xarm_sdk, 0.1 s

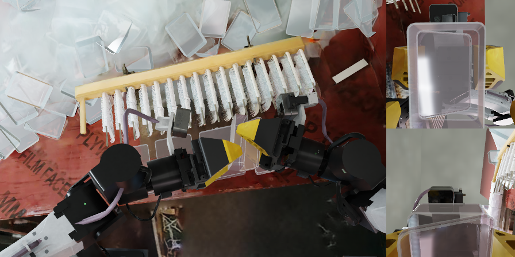R 218 0 259, 27 95 17, 7 16 -98, 58. L 176 20 266, 31 -94 -15, -6 -17 98, 94. Camera -4 -4 933, 32 12 -94, 4 -99 -12
right.set_servo_cartesian([217.6, 0.2, 258.8, -80.1, -1.5, -15.9])
right.set_gripper_position(528)
left.set_servo_cartesian([175.6, 20.5, 265.7, 98.5, -6.4, 17.2])
left.set_gripper_position(847)

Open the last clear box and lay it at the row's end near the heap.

right.set_servo_cartesian([220.6, 0.1, 268.1, -78.8, -2.8, -16.5])
right.set_gripper_position(407)
left.set_servo_cartesian([175.6, 20.7, 263.3, 98.5, -6.4, 17.2])
left.set_gripper_position(484)
